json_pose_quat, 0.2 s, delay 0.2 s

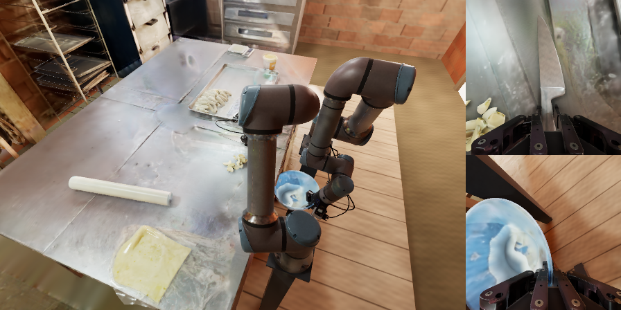R -43 -5 -110, 25 -17 -95, -79 53 -31, 6. L 357 -201 17, 0 1 -100, -18 -98 -1, 25. Camera 77 727 949, 25 -63 -73, -93 -37 0
{"right": {"position": [-0.043, -0.005, -0.110], "rotation": [0.071, -0.465, 0.872, -0.137], "gripper": 0.006}, "left": {"position": [0.357, -0.201, 0.017], "rotation": [0.003, -0.996, 0.091, -0.001], "gripper": 0.025}}

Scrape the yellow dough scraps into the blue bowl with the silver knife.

{"right": {"gripper": 0.000}, "left": {"position": [0.358, -0.202, 0.028], "rotation": [0.004, -0.996, 0.091, -0.001], "gripper": 0.000}}
